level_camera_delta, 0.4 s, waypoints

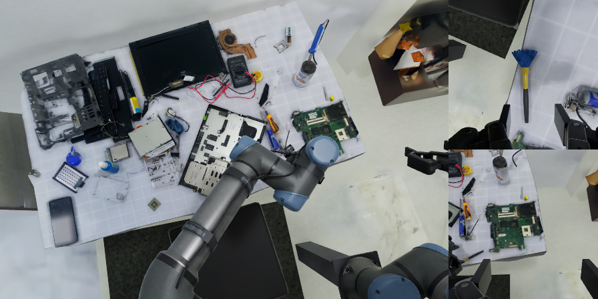R 466 687 141, -8 87 49, 99 -1 17, 88. L 237 1015 138, 0 100 0, -59 0 81, 47. Camera 1111, 0 98 19, 100 0 0

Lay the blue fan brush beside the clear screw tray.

L510504502500499500499
